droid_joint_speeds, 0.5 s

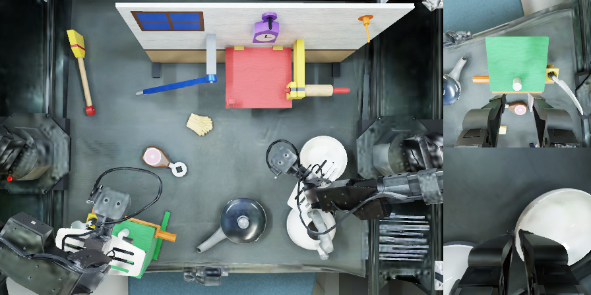R joints 15 -3 45 -5 56 57, -54 -241 49, 13 -11 -99, 79 -59 17, 3. L joints -30 -6 13 -1 83 -105, -172 196 213, 0 0 -100, 27 96 0, 33. Camera 1 2 868, 2 -2 -100, 1 -100 2

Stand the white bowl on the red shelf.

[-0.21, -0.21, -0.46, -0.05, 0.43, -0.71, 1.00, 0.00, 0.00, 0.00, 0.00, 0.00, 0.00, 0.47]
